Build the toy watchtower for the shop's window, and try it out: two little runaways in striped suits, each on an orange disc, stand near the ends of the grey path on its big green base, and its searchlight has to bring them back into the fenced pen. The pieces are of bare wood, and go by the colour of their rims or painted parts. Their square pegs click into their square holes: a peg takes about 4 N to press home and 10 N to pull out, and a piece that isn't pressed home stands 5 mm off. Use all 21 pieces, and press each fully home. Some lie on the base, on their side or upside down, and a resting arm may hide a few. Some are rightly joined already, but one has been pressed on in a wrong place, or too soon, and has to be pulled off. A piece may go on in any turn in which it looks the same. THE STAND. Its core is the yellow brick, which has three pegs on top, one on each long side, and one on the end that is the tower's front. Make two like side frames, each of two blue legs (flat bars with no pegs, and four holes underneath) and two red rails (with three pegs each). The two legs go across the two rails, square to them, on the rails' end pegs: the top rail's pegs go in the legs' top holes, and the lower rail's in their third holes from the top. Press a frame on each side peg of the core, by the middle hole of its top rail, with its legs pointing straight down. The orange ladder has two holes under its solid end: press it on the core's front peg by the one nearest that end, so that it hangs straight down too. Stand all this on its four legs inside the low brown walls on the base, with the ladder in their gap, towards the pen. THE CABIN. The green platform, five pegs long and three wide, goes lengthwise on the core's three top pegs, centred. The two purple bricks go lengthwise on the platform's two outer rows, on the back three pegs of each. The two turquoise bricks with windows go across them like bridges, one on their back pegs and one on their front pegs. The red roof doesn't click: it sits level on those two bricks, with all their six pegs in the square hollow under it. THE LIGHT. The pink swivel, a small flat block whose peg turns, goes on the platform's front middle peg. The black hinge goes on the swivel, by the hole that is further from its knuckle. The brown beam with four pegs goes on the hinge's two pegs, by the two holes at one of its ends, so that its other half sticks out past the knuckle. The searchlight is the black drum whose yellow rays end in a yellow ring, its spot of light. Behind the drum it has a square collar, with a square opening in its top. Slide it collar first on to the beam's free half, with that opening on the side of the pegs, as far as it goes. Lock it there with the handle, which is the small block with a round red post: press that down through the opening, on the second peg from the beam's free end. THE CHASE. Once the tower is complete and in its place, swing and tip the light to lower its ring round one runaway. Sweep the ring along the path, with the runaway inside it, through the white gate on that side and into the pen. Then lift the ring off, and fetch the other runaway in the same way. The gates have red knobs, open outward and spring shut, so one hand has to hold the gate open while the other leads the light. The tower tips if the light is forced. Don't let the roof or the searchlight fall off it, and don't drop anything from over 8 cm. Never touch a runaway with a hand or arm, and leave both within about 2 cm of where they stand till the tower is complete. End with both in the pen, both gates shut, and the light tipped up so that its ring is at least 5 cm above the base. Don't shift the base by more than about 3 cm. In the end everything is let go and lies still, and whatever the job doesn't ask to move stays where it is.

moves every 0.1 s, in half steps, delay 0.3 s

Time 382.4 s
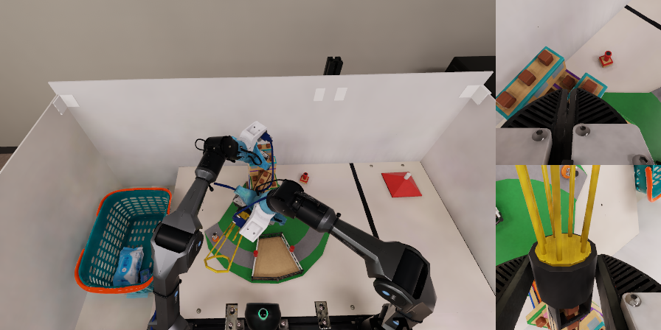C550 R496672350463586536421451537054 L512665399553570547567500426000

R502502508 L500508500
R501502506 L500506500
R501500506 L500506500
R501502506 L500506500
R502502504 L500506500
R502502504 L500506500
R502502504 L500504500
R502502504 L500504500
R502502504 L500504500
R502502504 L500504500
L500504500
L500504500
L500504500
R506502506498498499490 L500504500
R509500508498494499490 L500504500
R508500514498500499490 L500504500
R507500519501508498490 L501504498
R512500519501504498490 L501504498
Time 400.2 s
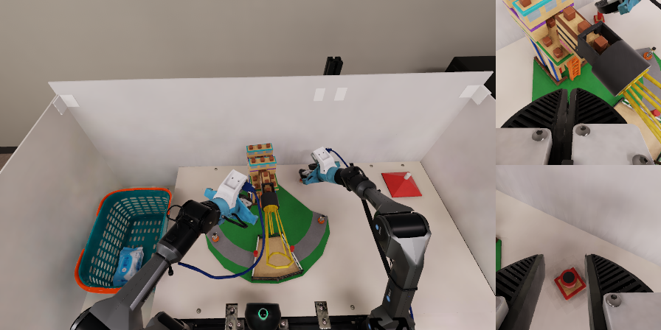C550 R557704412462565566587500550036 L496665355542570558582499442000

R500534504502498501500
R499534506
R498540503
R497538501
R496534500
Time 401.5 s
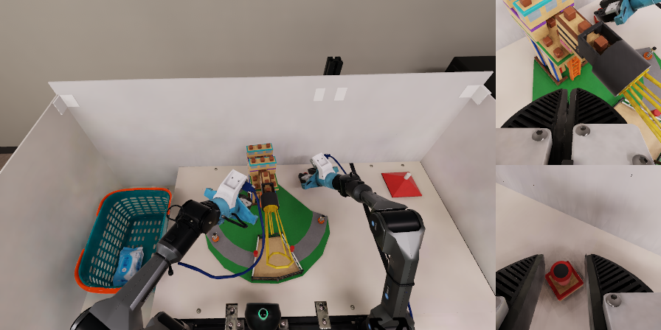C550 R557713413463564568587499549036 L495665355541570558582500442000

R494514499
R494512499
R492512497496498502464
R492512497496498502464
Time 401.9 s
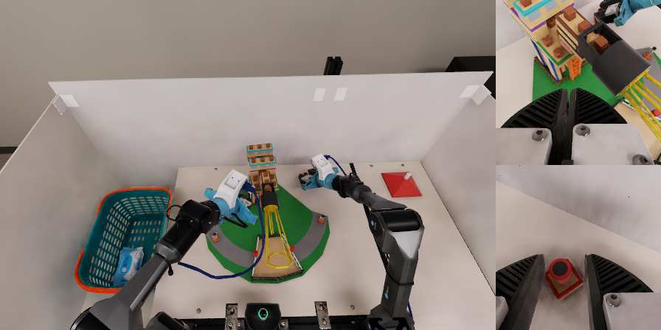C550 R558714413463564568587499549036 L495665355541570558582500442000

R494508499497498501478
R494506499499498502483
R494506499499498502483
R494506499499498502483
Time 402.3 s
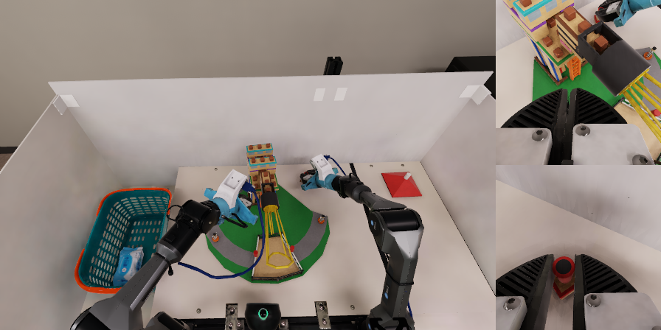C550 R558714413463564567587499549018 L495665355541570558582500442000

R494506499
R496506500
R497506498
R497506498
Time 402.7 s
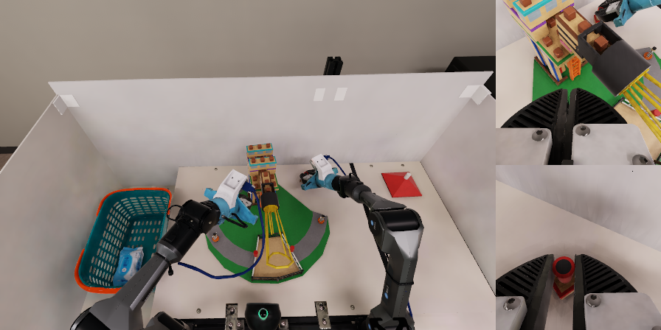C550 R557714413463564567587499549018 L495665355541570558582500442000

R498506496
R499506497
R499504497
R499504497
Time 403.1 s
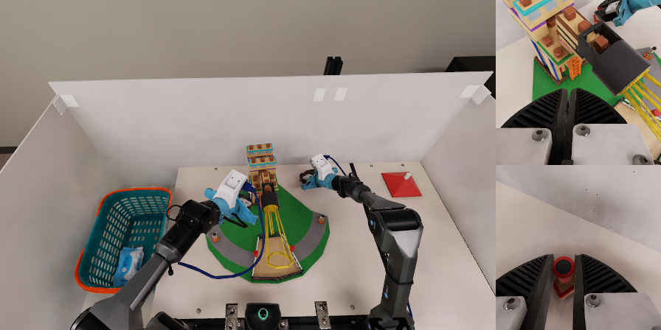C550 R557714413462564567587500549018 L495666355541570558582500442000

R499504497
R499504497
R499504497
R499504497
R499504497
R499504497
R499504497
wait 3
R503472499498498499490 L500502500513498501540
R506442499501496498490 L500504500527496503540
R506438499 L500502500528494504533
R504412505506494499490 L502496501531500500514
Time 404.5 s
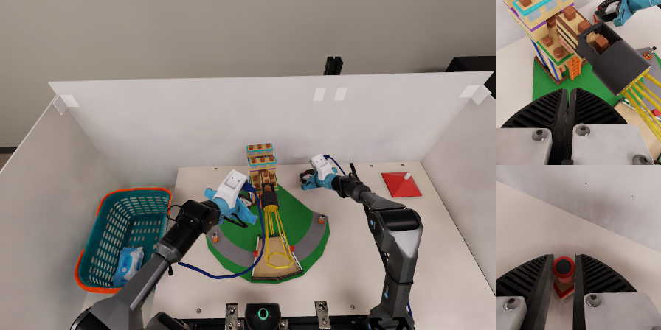C550 R557714413462564567587500550018 L495666355541570558582500442005

R503382511511494497490 L502490504533506497500
R505358515514494500490 L503490502535512496500
R508346517517496499490 L504492500535512493500
R509346515517496499490 L502492501536512492500
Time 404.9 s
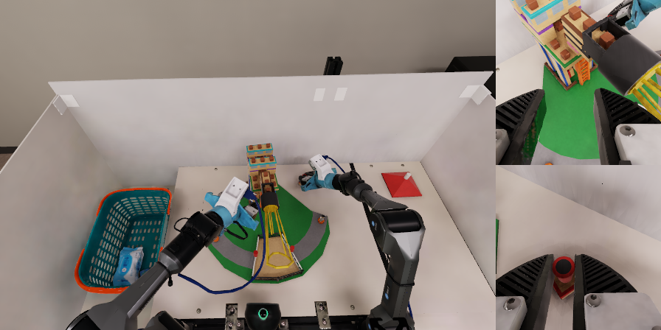C550 R555713410459568560584503554018 L495668355538563568583510445043

R509350513517496499490 L499492502535512489500
R508352510514496500490 L499494502532514487500
R507350507516496501490 L500496500530518486500
R507350507516496501490 L504496498527522484500
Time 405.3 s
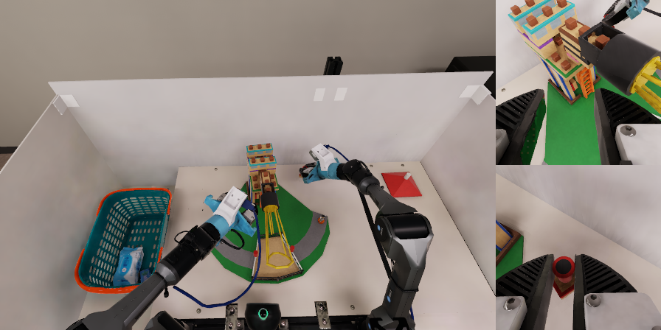C550 R553698409455568558580503560018 L495669356544550575579518442043

R507348504516494501490 L507498493519528481500
R507348504516494501490 L511502490511532479500
R506352501516494501490 L512510489504532479500
R500358493516494501490 L513514487497532479500
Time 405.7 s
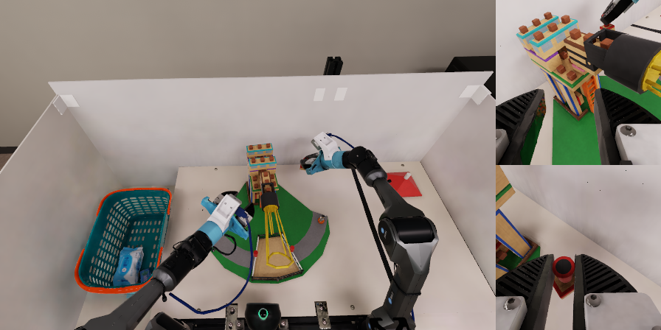C550 R551682408451568555576503565018 L493669358553533578575523439043

R491364485514494500490 L511514486494532480500
R485368479514492500490 L509514486489532479500
R472384466514492500490 L509512486486532482500
R458400455516490501490 L510506488483532485500
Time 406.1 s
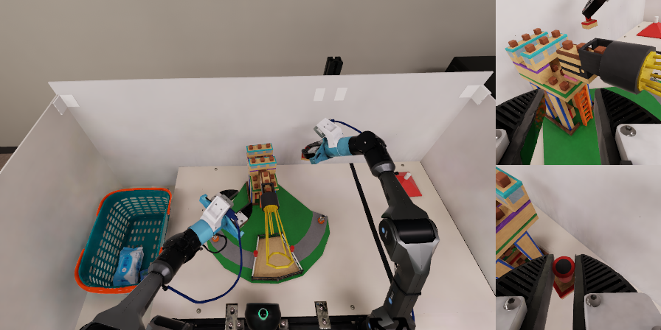C550 R550668407448567552572502569018 L494670358566525570569517429043

R451412446515490502490 L510504488482532487500
R446422440515490502490 L509502486488522490500
R445434437515492502490 L507502488492514495500
R445444437515492502490 L506500490495506497500
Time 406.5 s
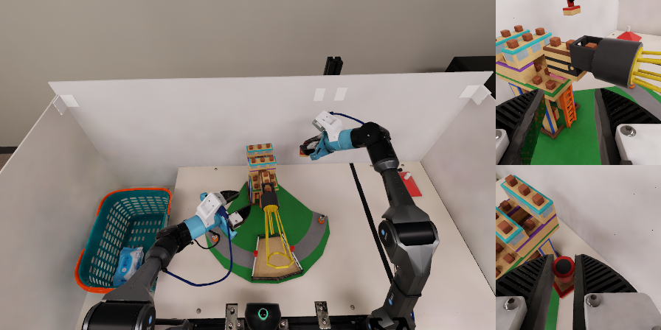C550 R545658401445568549567502574018 L494672358578523558558506419043

R446446443517494503490 L505500492
R447446445518496504490 L504500493
R449444446518496504490 L504500493
R447444445518496504490 L503500492
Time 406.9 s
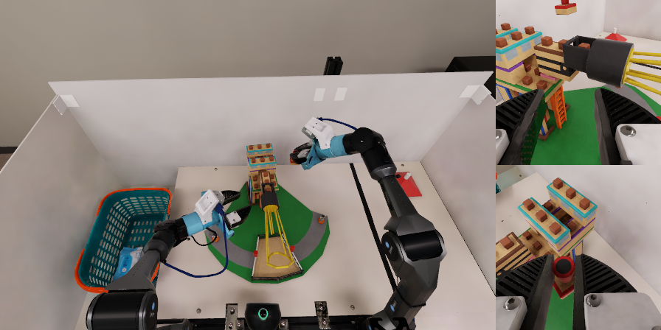C550 R533656388441569543560502580018 L494672357582523551553502415043

R447444445517496506490 L501502494
R449444449519498507490 L500502496
R467444470519500507490
R473446476519502507490
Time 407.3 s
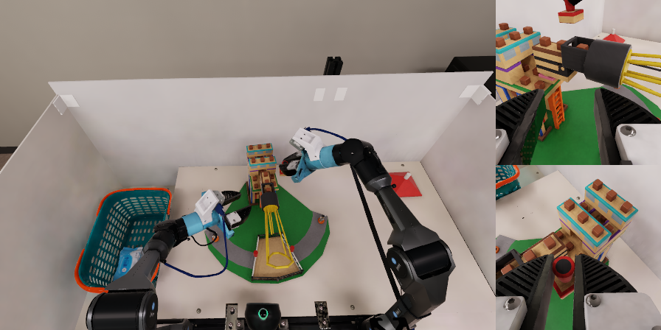C550 R525656379439569540556501583018 L495672357583523551552501415043

R475448480516502508490
R478450482516502508490
R478450482516500508490
R484448488518500509490
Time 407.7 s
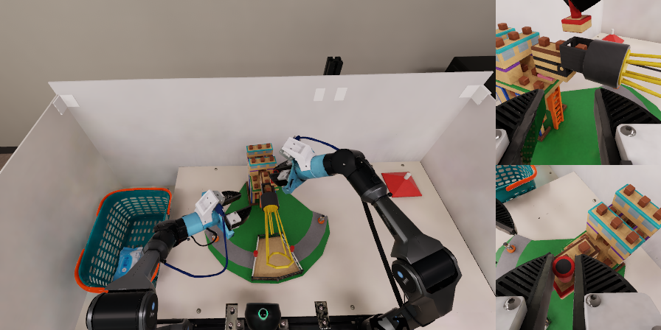C550 R517656370438569538553500585018 L495672357583523550552500414043

R492446497518502509490
R496450502518504509490
R499454506516504508490
R499460506515502510490
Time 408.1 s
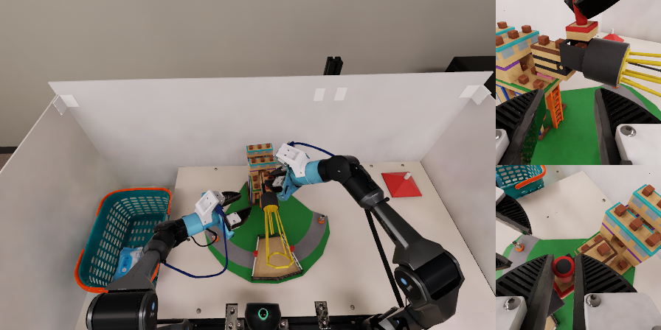C550 R513657366437569536551500586018 L495673357583523550552500414043

R497462505515502510490
R497464505515502510490
R497464505515502510490
R497462505514502509490
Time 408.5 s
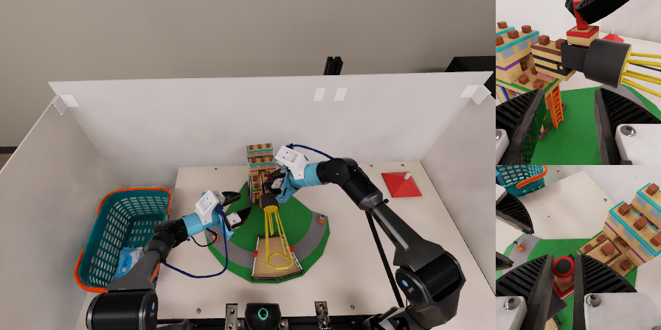C550 R513658366437569537551500586018 L495673357583523550552500414043

R499462506512502507490
R500462507512502507490
R500460507512502507490
R500460507512502507490
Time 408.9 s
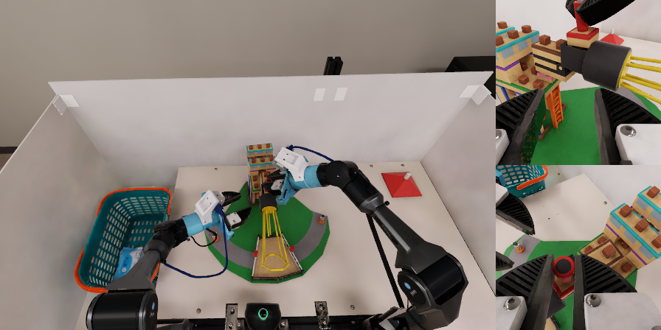C550 R512659365436567538550499587018 L495673357583523550552500414043

R501464506510504506490
R501468506508502505490
R501476506507502504490
R500484504
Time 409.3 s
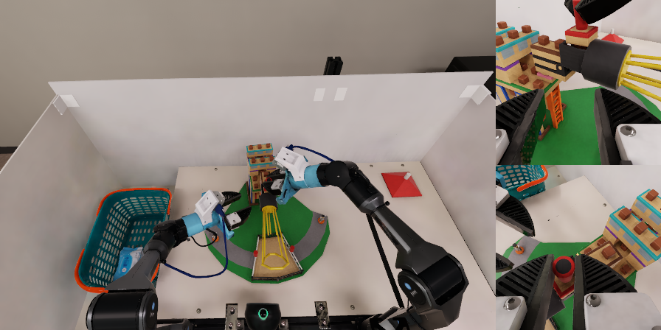C550 R512657366436566539550498587018 L495673357583523550552500414043

R501490503
R499492502
R499494502
R499496502
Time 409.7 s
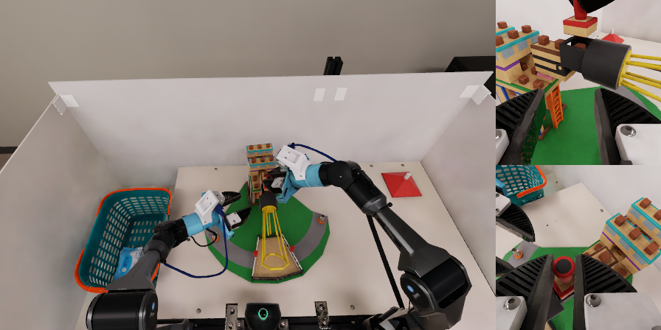C550 R512655366435564541551497586018 L495673357583523550552500414043

hold
hold
hold
hold
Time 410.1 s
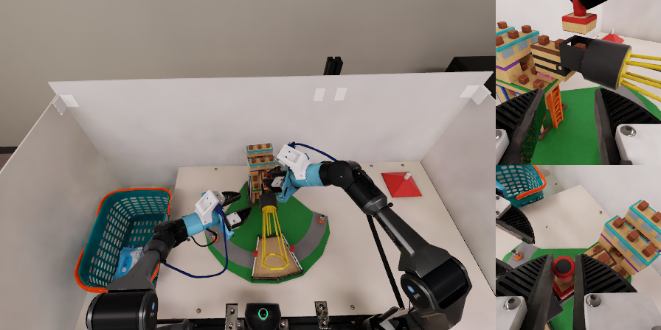C550 R512654366435563541551496586018 L495673357583523550552500414043

R500506500497506501490
R497512501496510500490
R498512499494510499490
R501514498495506497490
R504514498
R502512497
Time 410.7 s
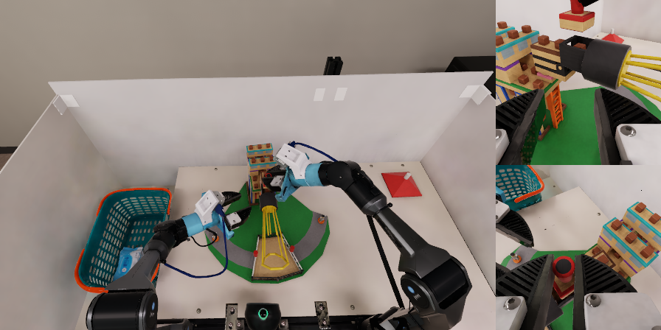C550 R512654367435563543554497584018 L495673357583523550552500414043

R502512497
R502512497
R501510498
R501508498
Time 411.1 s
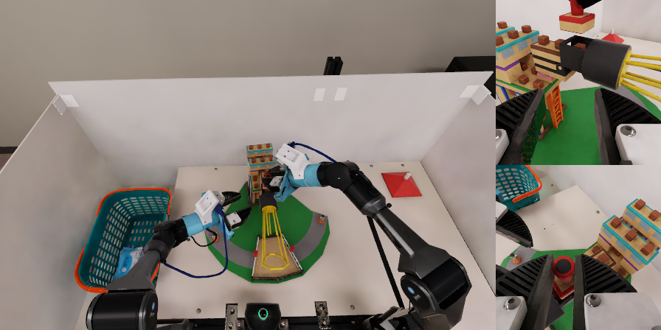C550 R512654367436564544554497584018 L495673357583523550552500414043

R501506498
R501506498
hold
hold
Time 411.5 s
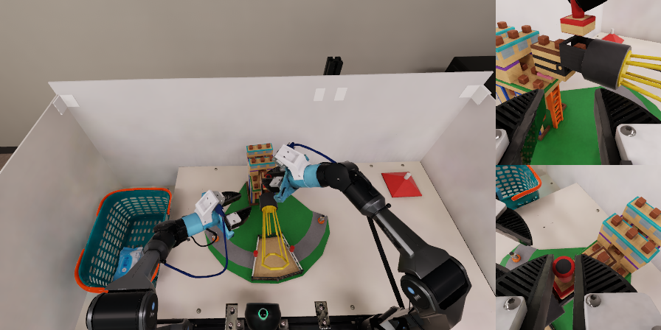C550 R512655366437564543555497584018 L495673357583523550552500414043

hold
hold
R498498499
R497500501499500502490
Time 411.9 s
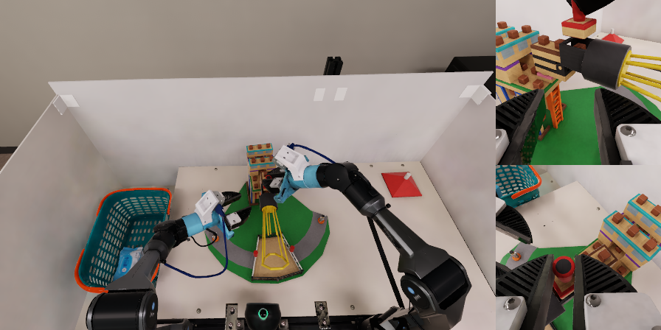C550 R512656366437565543555497584018 L495673357583523550552500414043

R497500501
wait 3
L520522491502504497463
L538542484501508494463
L556558483500510493477
L563562486497510493500
L559554490497506493500
R502500501497500501490 L564530507498504496500
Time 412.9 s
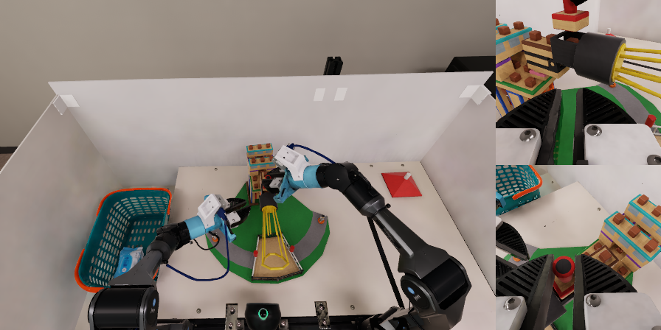C550 R512655366437565543555498584018 L498676355585522548550500413008

R502500504496502500490 L573510522498504496500
R502500504494502501490 L572498531
R503504502 L547492527
R504506500 L522488518
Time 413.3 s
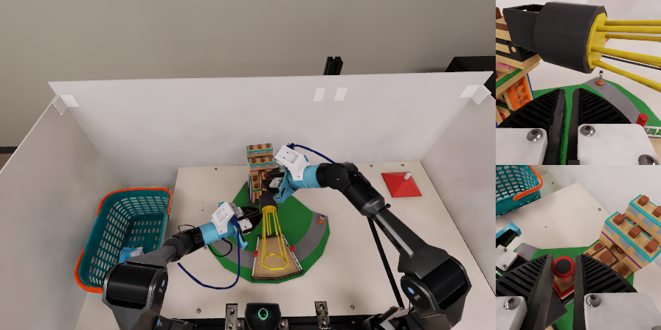C550 R511655366436564543555498584018 L508684353588520543545498411004

R506510499 L507494511
R504516498 L504496509
R506516499 L504496505
R504510500 L504496505
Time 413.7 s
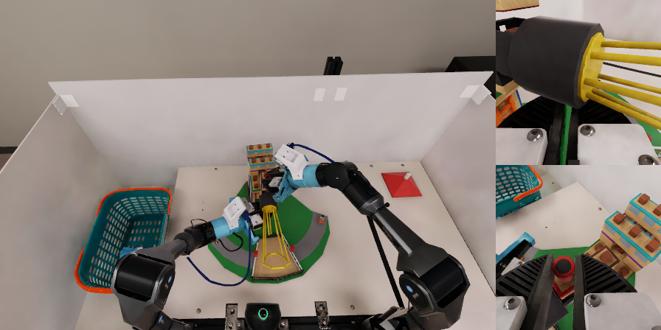C550 R511656366436565542555500583018 L515683355588520542544497410004

R503508499 L504494505
R502508501 L504494505
R502510501 L502496504
R501514498 L503496502
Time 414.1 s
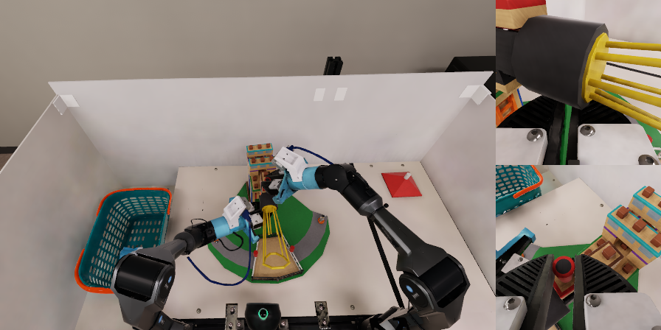C550 R511658366436565541555501583018 L515683356588520543544496410004

R501518498 L502496501
R500520500499498497490 L502496501
R504538490500498493490 L502496501
R507558481499496490490 L500496500
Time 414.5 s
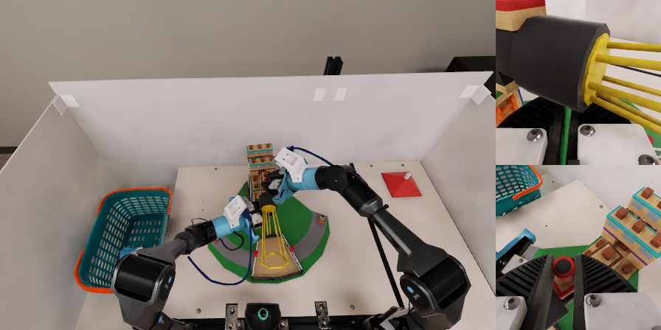C550 R511658366436564542556501583018 L515683356588521543545496411004

R503556488493496484490 L500496500
R496556495487496480490 L501496498
R502552501479496484490 L501494498
R512552507476496492490 L501494498
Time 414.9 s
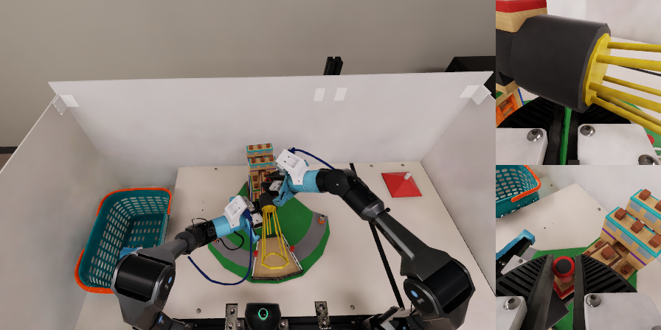C550 R511659366436562545556499583018 L515683356588521543545497411004

R519562493485498498490 L501494498
R523572479497498501490 L501496498
R514572490492496490490 L501496498
R505570503478494479490 L503494499
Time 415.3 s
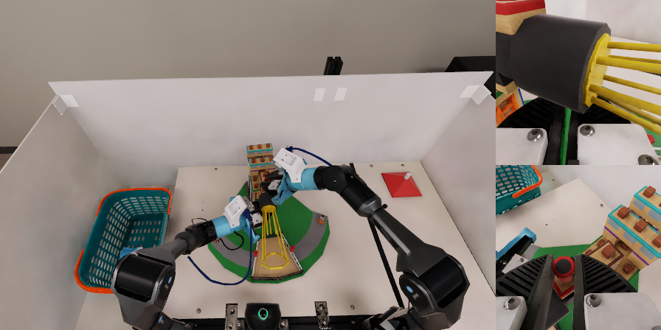C550 R511659366436565541556502583018 L515683356588522543545497411004

R498566499478496475490 L503494499
R494558487487496475490 L503494499
R499546487495498482490
R503538492495498490490
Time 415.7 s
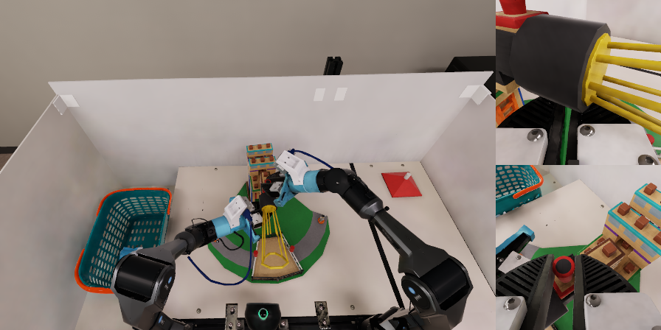C550 R512661366435564541555502584018 L515683356588521543545497411004

R504530493493500496490
R505524496494500499490
R507520497496500500490
R507514497497500501490
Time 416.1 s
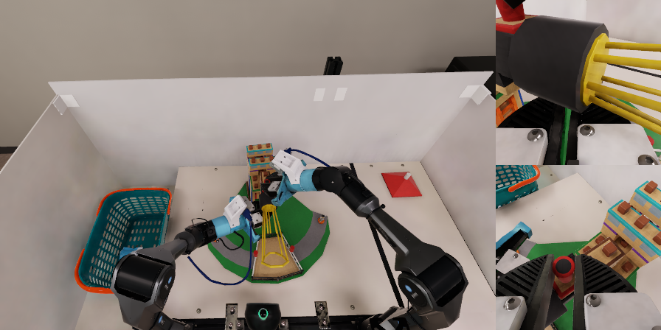C550 R511661366438567542555499583018 L515682356588521543545496411004

R504510498496500502490
R504508498
R504508498
R504510498
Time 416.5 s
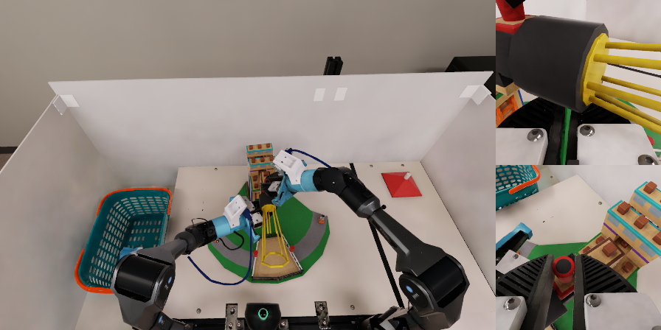C550 R511661366437566542555499583018 L516682356588521543545496411004

R504510498
R504510498
R502512497
R504510498
R504510498
R502510497
R502510497
R502510497
R502508497
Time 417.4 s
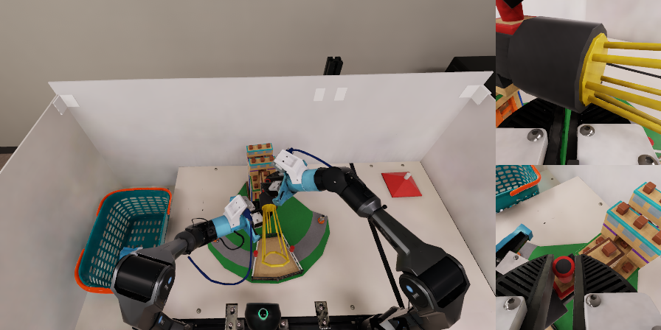C550 R511661367437565542555500583018 L516682356588520543545497411004

R502508497
R502508497
R502508497
R501508498
R501506498
R501506498
R501506498
R501506498
R501506498
R501504498
R501506498
R501504498
R500504500
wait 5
R500498500502500501490
R500492500
R500494500502500501518
R500494500502500501518
R504482498502500501515
R507460500505502503500
R516434493505502503500
R526406488508502503500
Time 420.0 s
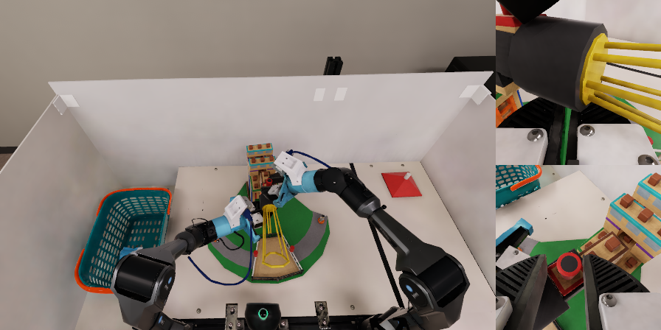C550 R512663366437567540555502584033 L516682356588521543545496411004

R520410491508502505500
R509416501514502509500
R499426509517502511500
R495432511519502512500
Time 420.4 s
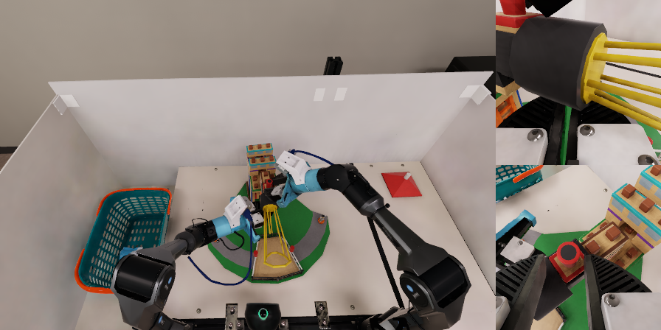C550 R515662363439571536554504584035 L516682356588521543544496411004

R494432513519504512500
R494432513519504512500
R494440513517504511500
R495458508512502507500
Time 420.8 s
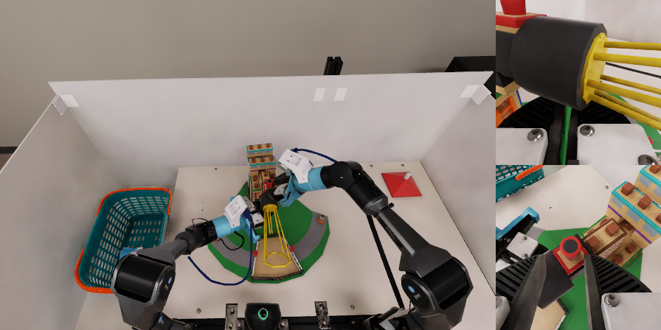C550 R516660362439571535554504584035 L516682356588521543544496411004

R497480505507502504500
R497494501
hold
R499504497
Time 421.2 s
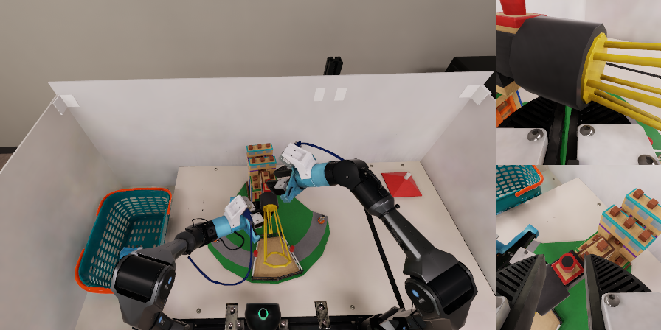C550 R516652364437566541555500583035 L516682356588521543544496411004

R499504497
R499504497
R499504497
R501504498
R500504500
hold
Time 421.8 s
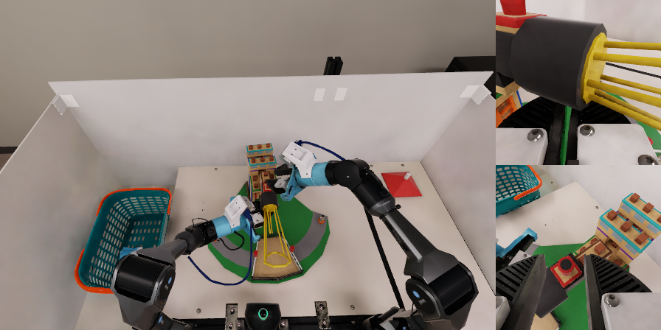C550 R516651364437565543556499583035 L516682356588521543544496410004

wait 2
R489502503498498499465
R480500506498498499465
R473498509498498499479
R474496512
R484504511
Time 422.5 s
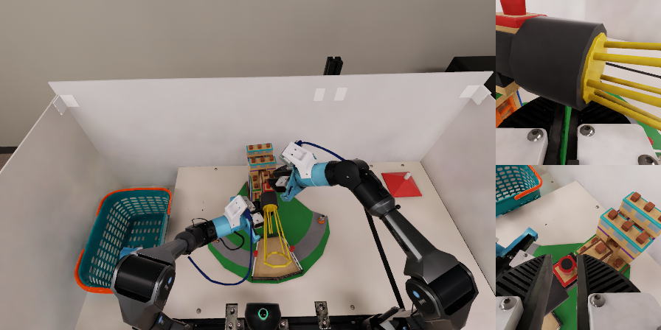C550 R515651364437565542556500583012 L516682356588521543544497410004

R493512507
R498516503
R500518504
R500522504
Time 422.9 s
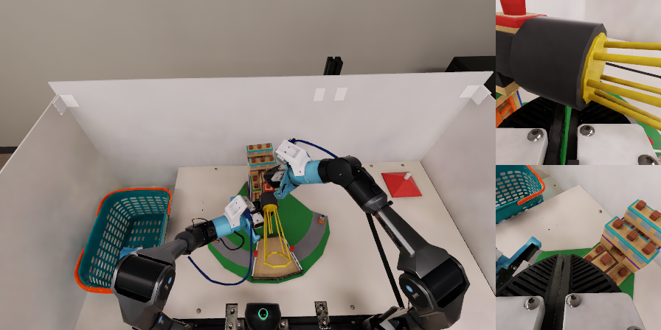C550 R511651365436565542555501583000 L516682356588521543544497410004

R501522503
R502532501 L499498502
R501540498498498496500 L499496502
R502540497496498495500 L499494502
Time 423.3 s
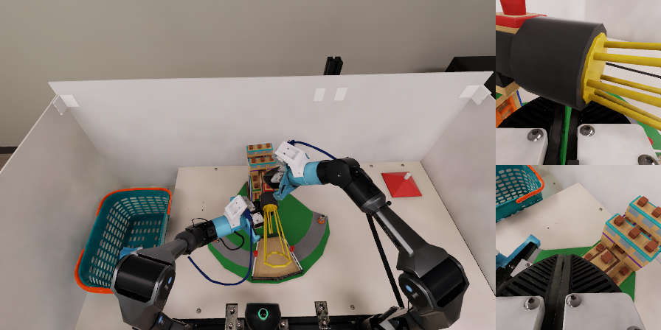C550 R511653366437565541556501583000 L516682356588521543544497410004

R504548493491496492500 L502492501501500498500
R504546493489496491500 L502492501
R505546492490496489500 L502492501
R505544492489496491500 L501494503
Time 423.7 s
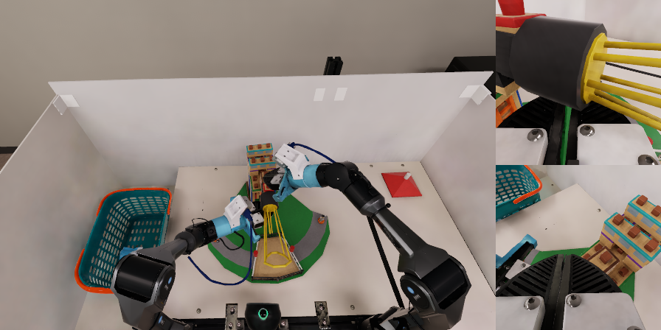C550 R511655366436564543556500583000 L516682356588521543544497410004

R505544492489496491500 L499494502
R504534493491496492500 L499496502
R501524494494498494500 L500500500500500500500
R501514494494498494500 L501502498
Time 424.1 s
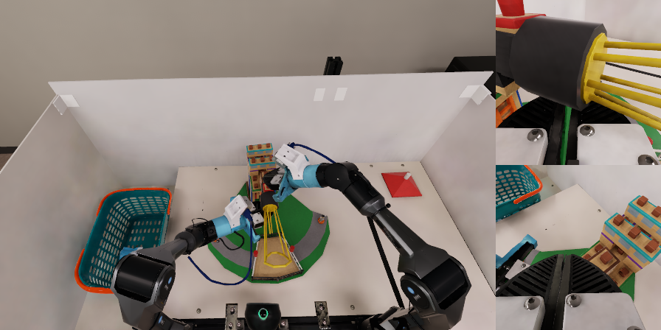C550 R511655366436564543556500583000 L516682356588521543544496410004

R502506497494498494500 L501504498
R502496497496498495500 L501504498
R503490499 L498504499
R502482501 L498504499
R502476504 L498504499
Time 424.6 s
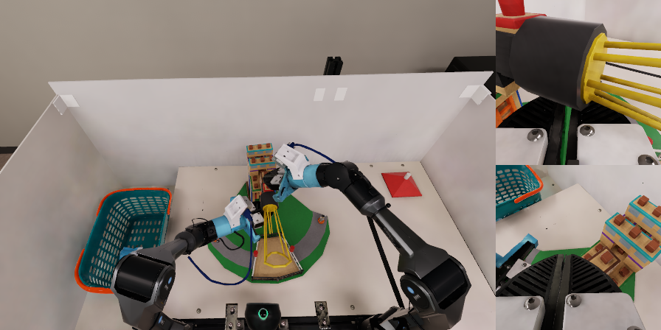C550 R511654366436564542555500583000 L516682356588521543544497410004

R501474506 L498504499
R505474503504500500535 L499506497
R510476504506502501535 L499506497
R513474501504502500525 L501506498
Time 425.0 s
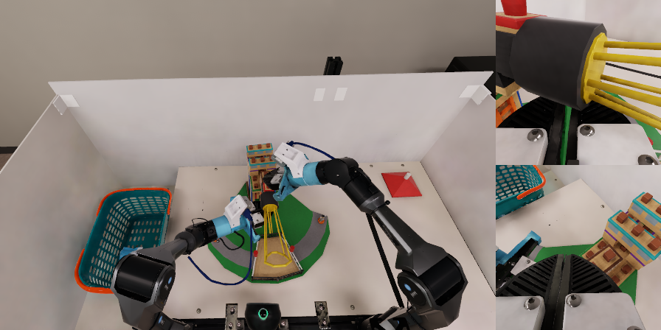C550 R511653365437567540555502584000 L516682356588520543544497411004

R514472497503502502507 L499506497
R515470498 L499506497
R513470501506502501500 L498506499
R508474503506502501500 L501506498
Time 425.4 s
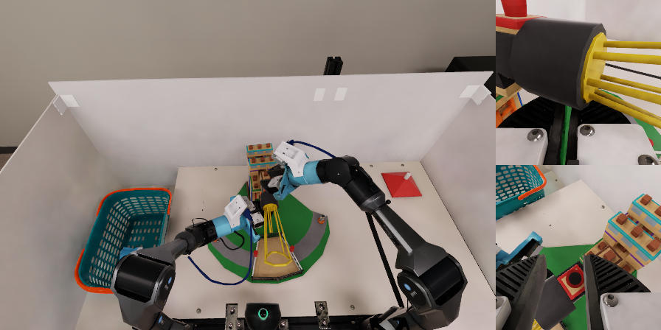C550 R512653365437567539554502584034 L516682356588520543545497411004

R505474503505502503500 L501504498
R505476503505502503500 L501504498
R505476503506500501500
R505478503506500501500
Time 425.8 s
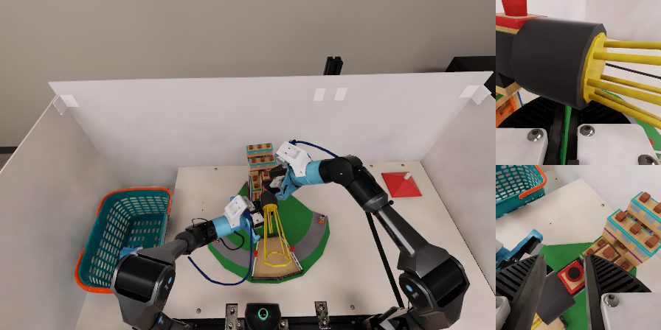C550 R513652364437567539555502584034 L516682356588520543545497411004

R502486504
R502494501
hold
hold
